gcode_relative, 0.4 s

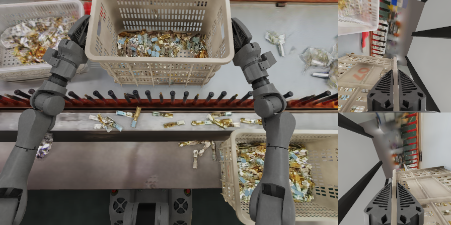R 832 -347 449, 94 33 8, 1 21 -98, 15. L 835 192 449, 94 -34 7, 0 21 98, 16. Camera 329 -97 1004, 27 -2 -96, 0 -100 2

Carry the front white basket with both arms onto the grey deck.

T1 G91 G1 X-0.2 Y-0.1 Z-6.7 A0.0 B0.0 C0.0 S0.0
T2 G91 G1 X-0.5 Y0.4 Z-5.8 A0.0 B0.0 C0.0 S0.0
